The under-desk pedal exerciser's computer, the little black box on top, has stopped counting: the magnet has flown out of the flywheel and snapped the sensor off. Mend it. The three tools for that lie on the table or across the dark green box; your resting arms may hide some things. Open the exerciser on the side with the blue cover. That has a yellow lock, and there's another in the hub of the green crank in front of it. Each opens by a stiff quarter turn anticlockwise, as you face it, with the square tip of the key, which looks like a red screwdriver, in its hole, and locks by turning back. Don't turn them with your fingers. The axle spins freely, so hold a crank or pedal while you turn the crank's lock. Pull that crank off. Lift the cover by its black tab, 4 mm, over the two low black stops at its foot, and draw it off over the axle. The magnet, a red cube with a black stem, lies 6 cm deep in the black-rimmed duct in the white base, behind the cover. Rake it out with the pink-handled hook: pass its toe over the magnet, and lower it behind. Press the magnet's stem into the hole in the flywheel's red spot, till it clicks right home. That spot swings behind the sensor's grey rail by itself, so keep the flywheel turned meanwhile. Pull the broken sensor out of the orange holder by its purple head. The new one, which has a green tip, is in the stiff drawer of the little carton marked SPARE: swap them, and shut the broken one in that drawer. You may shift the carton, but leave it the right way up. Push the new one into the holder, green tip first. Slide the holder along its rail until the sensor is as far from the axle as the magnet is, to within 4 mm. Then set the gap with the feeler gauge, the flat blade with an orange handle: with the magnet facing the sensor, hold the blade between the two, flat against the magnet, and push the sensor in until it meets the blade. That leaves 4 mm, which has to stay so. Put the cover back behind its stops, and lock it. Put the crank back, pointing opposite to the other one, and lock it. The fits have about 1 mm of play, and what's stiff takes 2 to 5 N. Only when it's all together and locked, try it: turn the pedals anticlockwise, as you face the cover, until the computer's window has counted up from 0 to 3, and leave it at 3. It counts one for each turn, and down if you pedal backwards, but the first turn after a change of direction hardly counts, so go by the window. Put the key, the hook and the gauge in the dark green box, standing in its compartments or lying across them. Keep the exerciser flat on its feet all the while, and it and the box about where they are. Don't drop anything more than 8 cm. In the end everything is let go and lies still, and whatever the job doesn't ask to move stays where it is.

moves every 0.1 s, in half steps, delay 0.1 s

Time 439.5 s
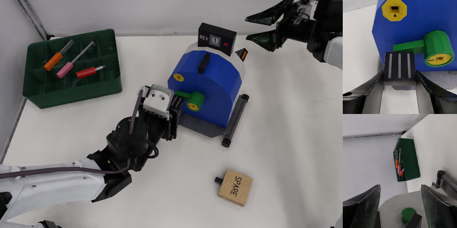C560 R546629394426524563521597487059 L493637337544513589590499456040

L497504496
L497506496
L497506496
L497506496
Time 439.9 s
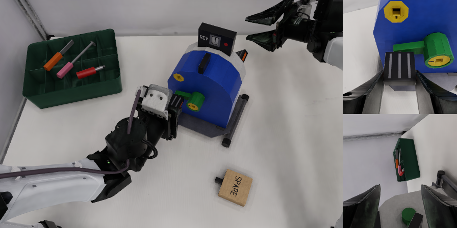C560 R546629394426524563521597487059 L493637337544513589590498456040

L497508496
L497508496
L497508496
L497506496
L499506497
L499506497
L499506497
L499506497
L499506497
L498506499
L499506497
L498506499
L498504499
hold
